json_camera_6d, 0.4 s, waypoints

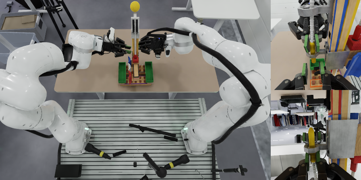R 1 -266 957, -98 9 16, 2 91 -41, 13. L -39 -252 990, 94 13 31, 1 91 -41, 26. Camera 1043, -1 -41 -91
{"right": {"position": [0.001, -0.266, 0.957], "rotation": [0.183, 0.401, 0.897, 0.017, 0.911, -0.411], "gripper": 0.013}, "left": {"position": [-0.039, -0.252, 0.990], "rotation": [0.339, -0.391, -0.856, 0.015, 0.912, -0.411], "gripper": 0.026}}

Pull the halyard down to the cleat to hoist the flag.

{"right": {"position": [0.000, -0.267, 0.957], "rotation": [0.183, 0.402, 0.897, 0.018, 0.911, -0.411], "gripper": 0.000}, "left": {"position": [-0.024, -0.250, 0.992], "rotation": [0.330, -0.399, -0.855, 0.024, 0.909, -0.415], "gripper": 0.026}}
